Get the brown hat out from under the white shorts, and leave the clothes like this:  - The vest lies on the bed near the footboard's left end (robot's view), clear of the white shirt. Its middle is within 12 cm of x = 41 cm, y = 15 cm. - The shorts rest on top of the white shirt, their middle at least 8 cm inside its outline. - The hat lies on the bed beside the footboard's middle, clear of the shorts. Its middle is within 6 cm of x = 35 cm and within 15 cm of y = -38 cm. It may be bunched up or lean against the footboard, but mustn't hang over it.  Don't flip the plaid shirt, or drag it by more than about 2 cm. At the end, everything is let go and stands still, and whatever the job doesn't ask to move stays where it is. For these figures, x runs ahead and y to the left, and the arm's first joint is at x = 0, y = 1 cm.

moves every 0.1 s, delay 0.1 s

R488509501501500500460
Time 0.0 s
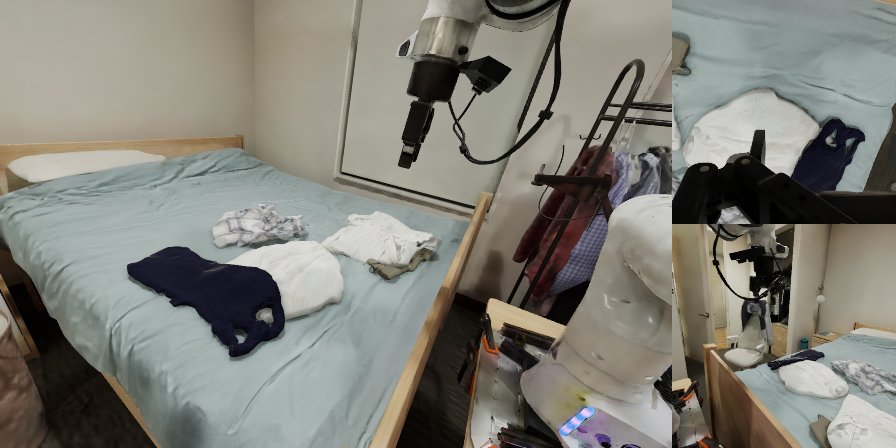C524 R538524378493600502462499408088e642451310

R476518502503500500460
R465527502504500500462
R470523501503501500472
R468525502503501500481
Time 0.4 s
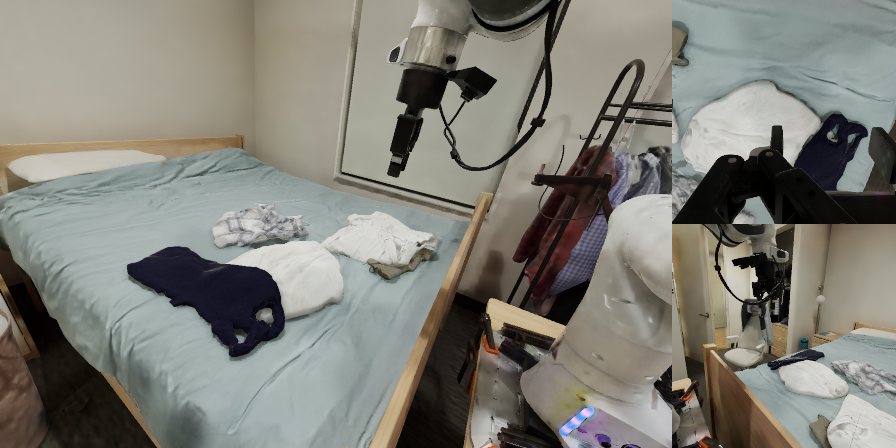C524 R533528378492600504462501407061e639450312

R466524504503502500491
R462526504504502500500
R470520503504501500500
R468521504504501500500
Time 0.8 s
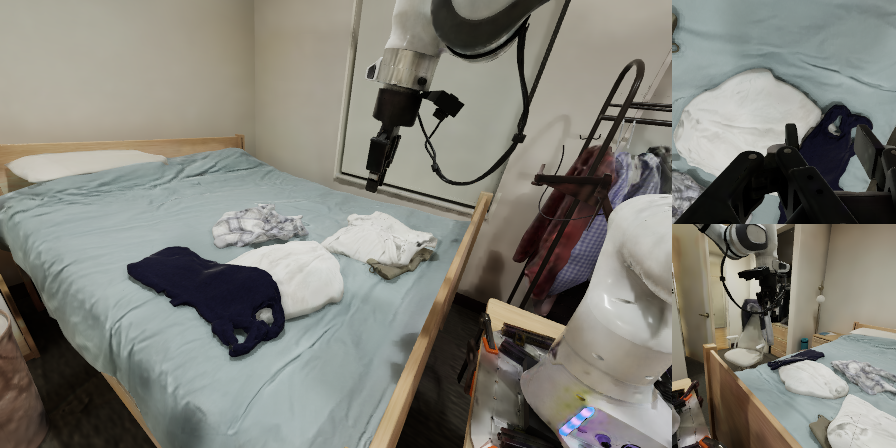C524 R523536378491599507462503408047e632448315

R466521506505501500500
R461523507505502500500
R468518506504501499500
R465520506504501499500
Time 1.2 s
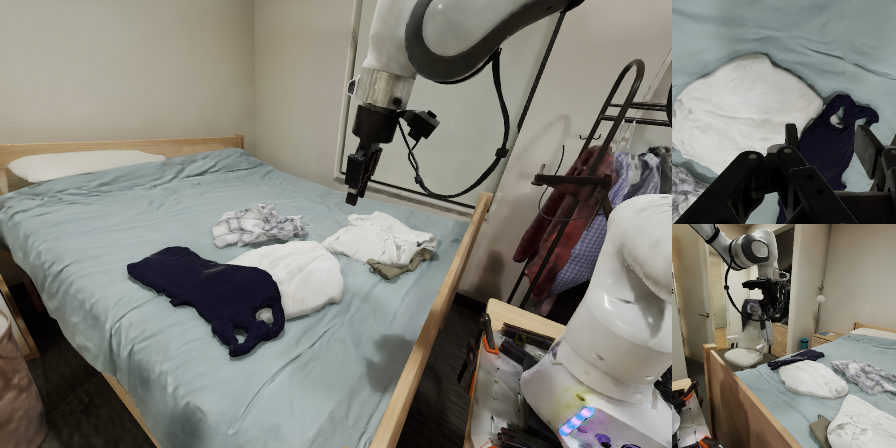C524 R515543379491599510461506408047e624447319

R463521507505501500500
R458523507505502500500
R466518506504501500500
R464520506504501500500
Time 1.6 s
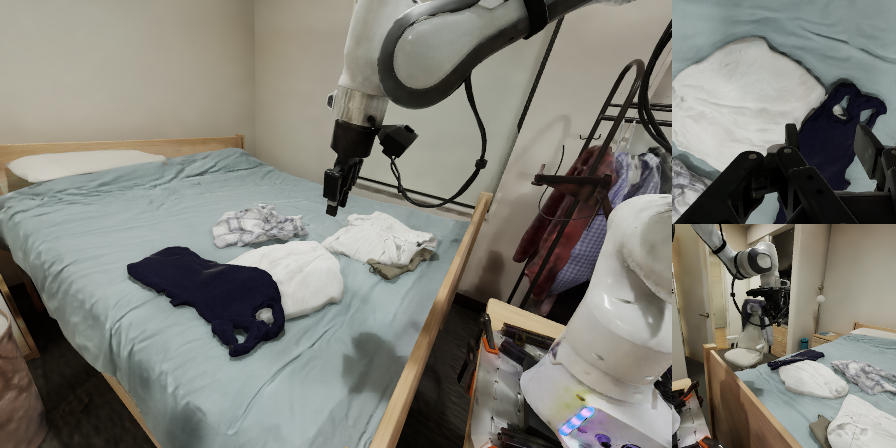C524 R506550379490599513461509408047e615446323

R462521507505501500500
R458524507505502500500
R465519506504501500500
R463521506504501500500
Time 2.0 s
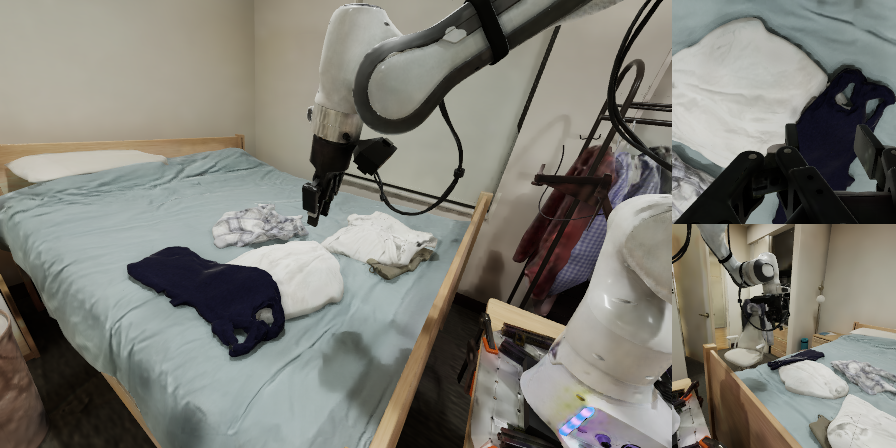C524 R497557380490598517461512409047e606447328

R461522507504501500500
R457525507505501500500
R464520506504501500500
R462522506504501501500
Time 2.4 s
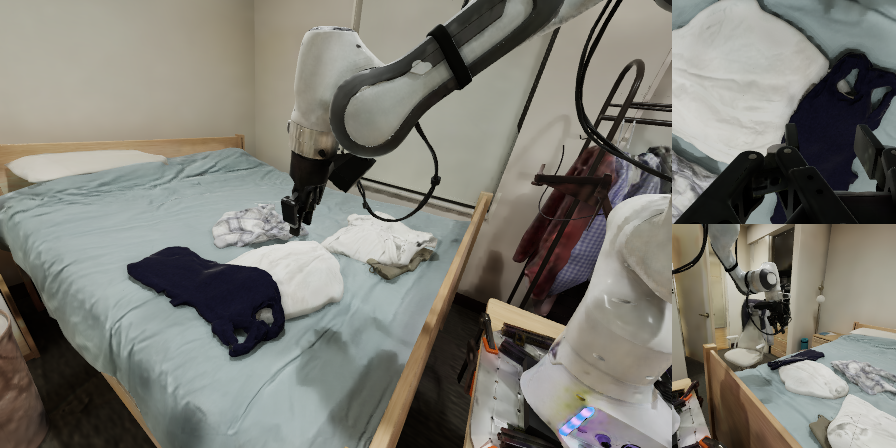C524 R488564381490597520461515409047e596450333

R460523507504502501500
R456525507505502501500
R464520506504501501500
R461522506504501501500
